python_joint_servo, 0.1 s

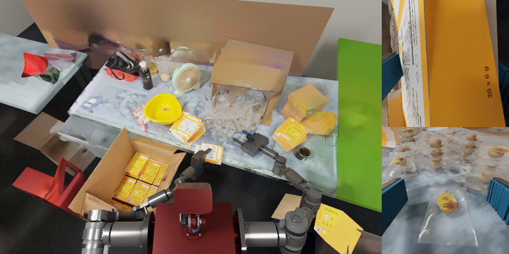R joints 148 -52 2 56 10 22 -121, 620 -286 22, 71 62 -33, 66 -75 0, 74. L joints -100 -108 154 -79 34 47 40, 488 -84 12, 70 -53 -47, -47 14 -87, 74. Camera -148 -14 1264, 56 2 -83, 0 -100 -3
right.servo_j([2.581, -0.902, 0.035, 0.971, 0.179, 0.383, -2.106])
right.gripper.move(0.074)
left.servo_j([-1.751, -1.888, 2.693, -1.375, 0.590, 0.813, 0.692])
left.gripper.move(0.074)

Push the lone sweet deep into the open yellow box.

right.servo_j([2.572, -0.911, 0.039, 0.954, 0.183, 0.392, -2.119])
